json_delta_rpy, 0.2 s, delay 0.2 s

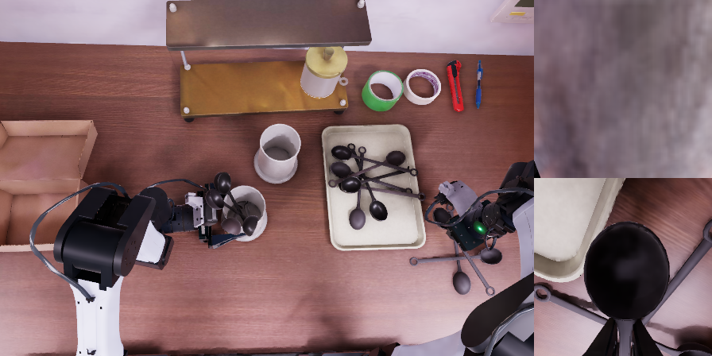R 272 -444 68, -3 3 -100, 46 -89 -4, 12. L 313 16 51, 8 -100 -5, -100 -8 0, 84. Camera 150 2 864, 29 -5 -96, -1 -100 5

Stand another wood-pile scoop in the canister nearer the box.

{"right": {"position": {"x": 0.2, "y": -0.1, "z": 0.9}, "rotation": {"roll": -0.1, "pitch": 0.0, "yaw": 0.0}, "grip": 0.00}, "left": {"grip": 0.75}}
